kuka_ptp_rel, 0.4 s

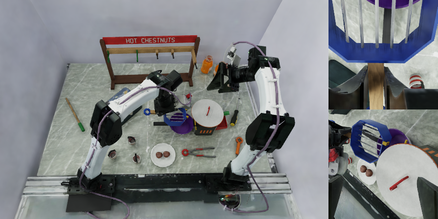R joints -9 100 102 -74 -47 -12, 352 -242 264, 33 68 -65, 30 -73 -61, 87. L joints -47 124 117 -74 6 41, 305 -3 134, 5 -20 -98, -100 -5 -4, 16. Camera -175 17 953, 52 -4 -85, -2 -100 3

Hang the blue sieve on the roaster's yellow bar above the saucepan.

R: GRIP(87.6)
L: PTP_REL {A1 0.06, A2 0.07, A3 0.09, A4 -0.08, A5 0.01, A6 0.03}
L: GRIP(0.0)
